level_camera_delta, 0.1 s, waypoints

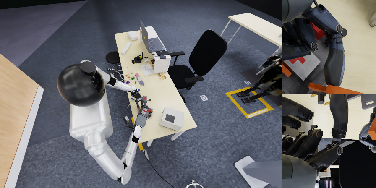R -34 961 369, -9 90 43, 30 -39 87, 35, tips 22 90 50, 6 150 132, -22 87 78, -43 102 82, -63 120 75. L -6 949 474, -28 35 -90, -96 -13 25, 7, tips 20 -61 65, 13 -122 129, -18 -101 59, -38 -117 63, -56 -130 67. Camera 1081, 0 83 56, 100 0 0

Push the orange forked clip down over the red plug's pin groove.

R500500500499500500507t500501499i500499500 L497500491497501501493t500501499
